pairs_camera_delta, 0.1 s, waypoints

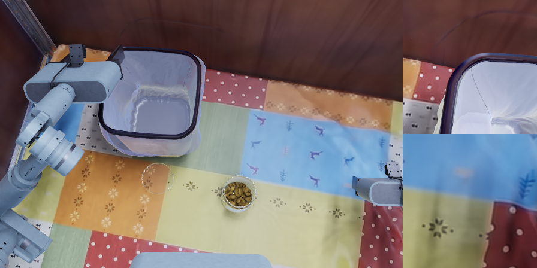R 415 118 1052, 0 -1 100, 100 2 0, 88. L -216 -168 932, 15 -54 83, 98 0 -18, 88. Camera 1206, 0 -28 -96

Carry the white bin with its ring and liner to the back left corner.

R: position x=-2 y=+1 z=+2 rotation rx=+0.0 ry=+0.0 rz=+0.1 | L: position x=-1 y=+0 z=-1 rotation rx=+0.0 ry=+0.0 rz=+0.1
